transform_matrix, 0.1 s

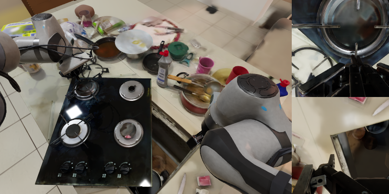R 338 -203 185, 0 0 -100, -50 87 0, 88. L 687 388 103, 2 0 -100, -72 69 -1, 4. Camera 150 0 764, 54 2 -84, 4 -100 0
right matrix: -0.866 -0.500 -0.002 0.338 -0.500 0.866 -0.002 -0.203 0.003 -0.001 -1.000 0.185; gripper: 0.088
left matrix: -0.691 -0.723 0.016 0.687 -0.723 0.691 -0.002 0.388 -0.009 -0.013 -1.000 0.103; gripper: 0.004

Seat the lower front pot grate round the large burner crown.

right matrix: -0.866 -0.500 -0.002 0.338 -0.500 0.866 -0.003 -0.203 0.003 -0.001 -1.000 0.185
left matrix: -0.692 -0.722 0.028 0.683 -0.722 0.692 -0.007 0.388 -0.014 -0.025 -1.000 0.100; gripper: 0.000
